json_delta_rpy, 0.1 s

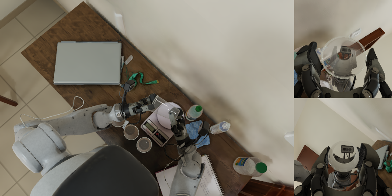R 408 40 303, 35 84 42, 60 15 -79, 58. L 388 116 302, 77 -52 38, -51 -13 85, 89. Camera 212 -5 1251, 17 17 -97, 70 -71 0

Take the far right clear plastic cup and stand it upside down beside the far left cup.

{"right": {"position": {"x": -1.3, "y": -3.4, "z": -2.1}, "rotation": {"roll": -1.0, "pitch": -0.3, "yaw": 0.5}, "grip": 0.33}, "left": {"position": {"x": -2.5, "y": 9.0, "z": -1.0}, "rotation": {"roll": 1.1, "pitch": -0.2, "yaw": 0.0}, "grip": 0.88}}
